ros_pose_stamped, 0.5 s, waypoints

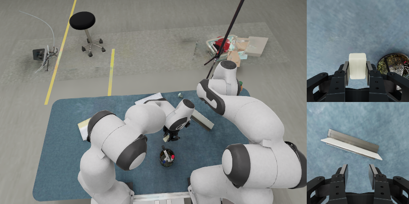R 428 -327 255, 0 0 -100, -48 -88 0, 32. L 292 -66 94, -17 30 -94, -84 -54 -2, 24. Camera -108 28 1192, 52 -2 -85, -7 -100 -2
right_pose: {position: {x: 0.4279, y: -0.3267, z: 0.2553}, orientation: {x: -0.969, y: 0.248, z: -0.001, w: 0.000}}
right_gripper: {position: 0.0324}
left_pose: {position: {x: 0.2916, y: -0.0655, z: 0.0941}, orientation: {x: -0.863, y: 0.472, z: 0.152, w: 0.093}}
left_gripper: {position: 0.0237}

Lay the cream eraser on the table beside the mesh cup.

right_pose: {position: {x: 0.4279, y: -0.3267, z: 0.2553}, orientation: {x: -0.969, y: 0.248, z: -0.002, w: 0.001}}
right_gripper: {position: 0.0326}
left_pose: {position: {x: 0.2008, y: -0.1632, z: 0.0712}, orientation: {x: -0.908, y: 0.373, z: 0.177, w: 0.072}}
left_gripper: {position: 0.0003}
